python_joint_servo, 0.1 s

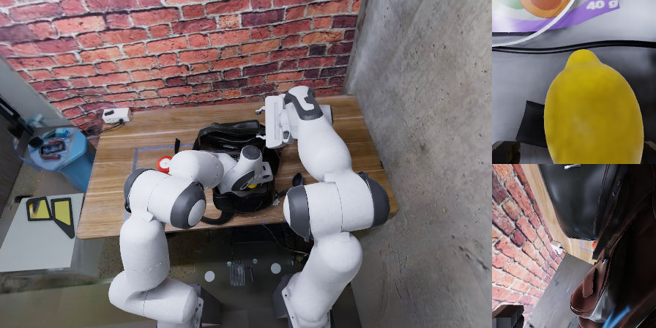R joints 48 5 -51 -124 82 115 72, 584 -128 357, 30 86 -42, -88 8 -47, 78. L joints -18 27 -16 -125 19 149 -12, 450 -75 86, 2 3 -100, 13 -99 -3, 78. Camera -106 -31 1222, 51 -3 -86, -10 -100 -2
right.servo_j([0.829, 0.096, -0.885, -2.164, 1.436, 2.001, 1.262])
right.gripper.move(0.078)
left.servo_j([-0.321, 0.463, -0.286, -2.186, 0.328, 2.608, -0.210])
left.gripper.move(0.078)

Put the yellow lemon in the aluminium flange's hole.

left.servo_j([-0.336, 0.460, -0.259, -2.197, 0.345, 2.656, -0.262])
